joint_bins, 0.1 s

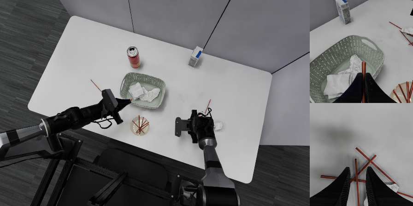R joints 14 94 -50 -1 47 -93, 273 -235 71, 4 2 -100, 95 31 4, 18. L joints -42 72 -35 -7 0 15, 268 65 202, 61 -56 -56, -70 -71 -4, 2. Camera 147 -100 945, 20 7 -98, 32 -95 0

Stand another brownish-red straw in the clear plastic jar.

127 128 128 128 128 126 43 126 131 128 140 122 109 1
